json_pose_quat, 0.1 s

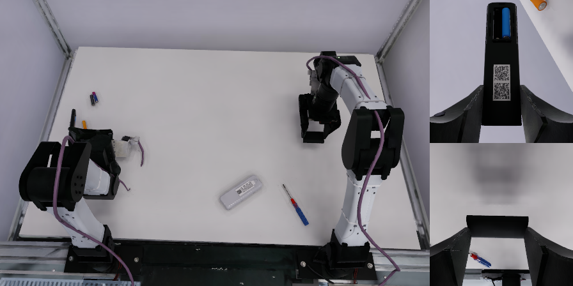R 373 -278 65, -2 3 -100, -2 -100 -3, 62. L 337 435 81, 78 57 -26, -45 21 -87, 40. Camera -163 6 945, 49 1 -87, 2 -100 0
{"right": {"position": [0.373, -0.278, 0.065], "rotation": [0.015, -1.000, 0.011, 0.010], "gripper": 0.062}, "left": {"position": [0.337, 0.435, 0.081], "rotation": [0.589, -0.611, 0.508, -0.144], "gripper": 0.040}}

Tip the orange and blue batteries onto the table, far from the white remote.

{"right": {"gripper": 0.051}, "left": {"position": [0.333, 0.434, 0.077], "rotation": [0.581, -0.599, 0.539, -0.115], "gripper": 0.025}}
